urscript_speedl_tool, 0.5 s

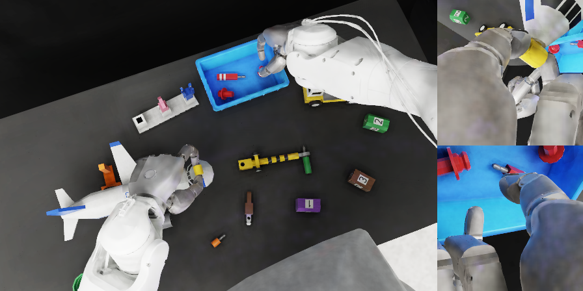R 104 918 387, -23 95 -20, -7 -22 -97, 28, tips -42 -81 195, -38 -114 195, -19 -80 96, 0 -82 92, 20 -87 81. L -41 815 118, 47 87 15, -30 0 95, 15, tips -39 88 192, -39 112 195, -17 78 100, 1 80 93, 21 83 84. Camera 998, 0 98 20, 100 0 0

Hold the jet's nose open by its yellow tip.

speedl(in_tool([0.000, 0.000, 0.000, 0.00, 0.00, 0.00]), a=5) # right
rq_move(175) # right
set_thumb([0.000, 0.000, 0.000]) # right
set_index([0.000, 0.000, 0.000]) # right
set_middle([0.000, 0.000, 0.000]) # right
set_ring([0.000, 0.000, 0.000]) # right
set_little([0.000, 0.000, 0.000]) # right
speedl(in_tool([0.029, -0.001, -0.027, 0.00, -0.13, 0.01]), a=5) # left
rq_move(229) # left
set_thumb([0.000, 0.000, 0.000]) # left
set_index([0.000, 0.000, 0.000]) # left
set_middle([0.000, 0.000, 0.000]) # left
set_ring([0.000, 0.000, 0.000]) # left
set_little([0.000, 0.000, 0.000]) # left
